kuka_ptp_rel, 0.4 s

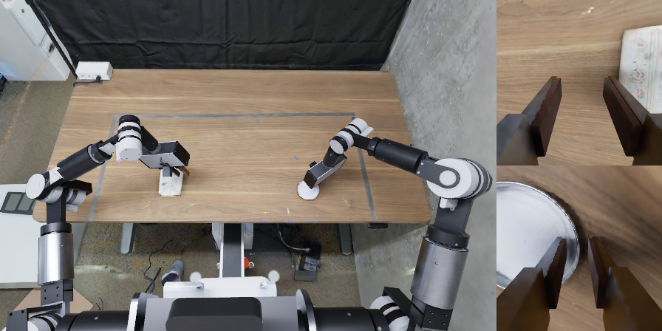R joints 33 80 -53 -80 137 59 5, 497 -332 22, 1 0 -100, 58 -82 0, 16. L joints -5 78 -22 -83 -102 96 111, 494 165 122, -7 -33 -94, 10 94 -33, 30. Camera 43 -45 1098, 44 -2 -90, -1 -100 2

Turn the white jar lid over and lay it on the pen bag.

R: PTP_REL {A1 -0.68, A2 -0.07, A3 -0.05, A4 0.15, A5 0.05, A6 -0.26, A7 0.08}
R: GRIP(0.8)
L: PTP_REL {A1 4.38, A2 4.75, A3 -11.13, A4 15.47, A5 -8.57, A6 -7.62, A7 18.83}
L: GRIP(35.7)
